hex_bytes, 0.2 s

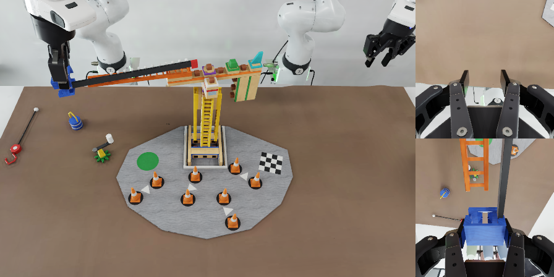R -316 481 519, -18 98 -6, 21 -2 -98, 53. L 530 574 716, 0 100 0, -100 0 -10, 50. Camera 890, 3 81 59, 100 -3 0

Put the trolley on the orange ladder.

82F7F3856800800800DA98008008008008008006E6
